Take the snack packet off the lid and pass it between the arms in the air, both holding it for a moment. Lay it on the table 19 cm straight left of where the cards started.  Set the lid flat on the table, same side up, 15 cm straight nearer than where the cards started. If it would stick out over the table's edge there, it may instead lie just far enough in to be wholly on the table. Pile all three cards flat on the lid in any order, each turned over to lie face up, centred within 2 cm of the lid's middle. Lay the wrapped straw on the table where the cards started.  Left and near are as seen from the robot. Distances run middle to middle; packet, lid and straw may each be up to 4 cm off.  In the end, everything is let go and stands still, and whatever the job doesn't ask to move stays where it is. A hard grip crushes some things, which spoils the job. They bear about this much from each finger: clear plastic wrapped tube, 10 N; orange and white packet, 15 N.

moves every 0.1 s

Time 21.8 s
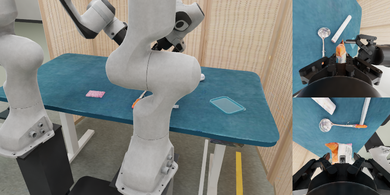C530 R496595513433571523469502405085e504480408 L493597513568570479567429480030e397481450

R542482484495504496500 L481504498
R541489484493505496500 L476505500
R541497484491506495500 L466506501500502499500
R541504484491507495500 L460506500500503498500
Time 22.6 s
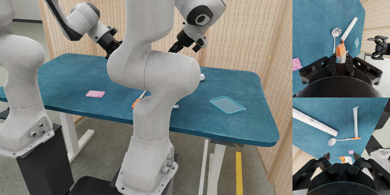C530 R522594505444580524455496411085e506479403 L471602516568570481568429481030e392480448

R547515491491510491460 L456505498499503497500
R548518492491510491460 L456505498499504497500
R547520493491509492460 L458504499499504497500
R547523493490509492460 L457505500499503497500
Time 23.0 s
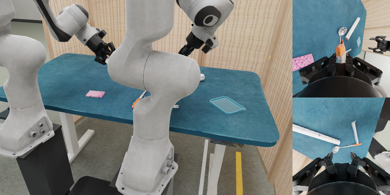C530 R535597502453585524446494416059e507479403 L458605517569569480567428481030e389479447

R549524494490510492462 L457505500500503497500
R548524495490510492471 L458505500500503497500
R549524497491510492480 L457505500499503497500
R550525497491510491489 L457505501499503497500
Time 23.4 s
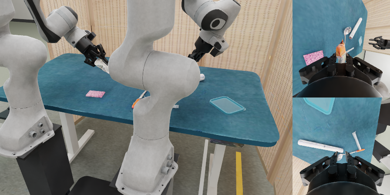C530 R547603498462590523437493423027e510480406 L444607518570569480566427481030e386479448

R549524497491509492500 L458505501499503497500
R550525497490509492500 L457506502499503497500
R552525497490510492500 L457508502499503497500
R551525498490510492500 L458509503499503497500
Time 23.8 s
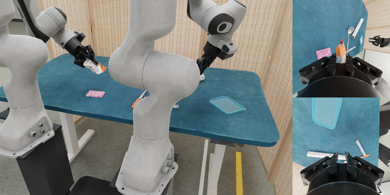C530 R559608495470593520429493430026e513482410 L430608519571568480565427481030e383480449

R552525498491510491500 L457511504499503497500
R552526497491510491500 L456512504498503497500
R551525497491509492500 L457512506498503497500
R551526497491509492500 L456513508498503497500
